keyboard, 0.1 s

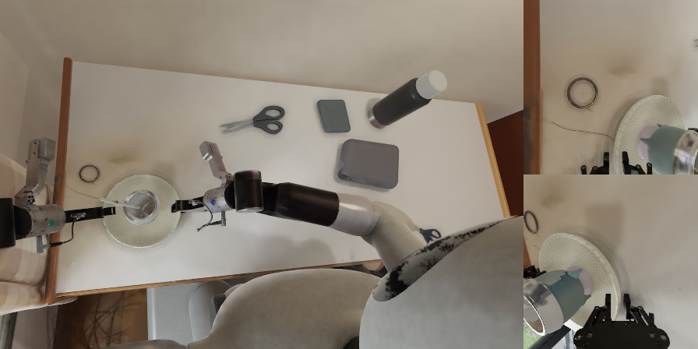R 44 824 111, -49 87 -4, 87 49 7, 19. L -138 822 96, 48 85 22, 86 -50 7, 19. Camera 850, 30 92 25, 95 -31 0

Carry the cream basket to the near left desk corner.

R> w1 z2 L> z2
